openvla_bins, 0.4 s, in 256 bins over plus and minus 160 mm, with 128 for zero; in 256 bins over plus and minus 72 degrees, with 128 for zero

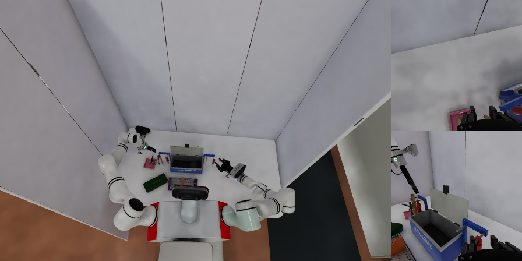R 150 207 1405, -64 -40 65, 73 -56 38, 32. L -296 134 1455, 18 28 94, 92 28 -27, 29. Camera 1447, 1 -54 -84

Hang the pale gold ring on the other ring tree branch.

done
